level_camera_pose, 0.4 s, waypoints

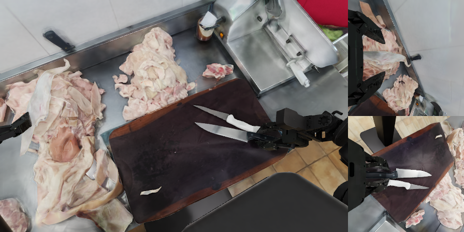R 307 729 189, -43 90 12, 22 -2 98, 31. L -483 591 246, 9 60 80, 99 2 -13, 95. Camera 807, 0 94 35, 100 0 0
R577682297457590512522498598031 L379648312509560580599502487095

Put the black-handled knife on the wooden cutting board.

R569685287458590507517500599000
